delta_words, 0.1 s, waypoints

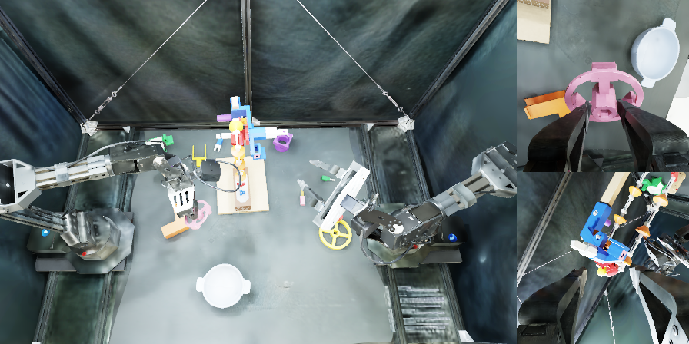R 122 658 307, -60 36 72, -52 51 -69, 42. L -163 849 279, 26 92 -28, 26 -35 -90, 25. Camera 1043, 1 90 43, 100 -2 0

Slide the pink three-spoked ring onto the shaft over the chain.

R left 17 away 19 tipaway 17 cw 4 tipright 9 open 1 L right 1 up 47 away 32 tipnear 9 ccw 10 tipright 14 close 14
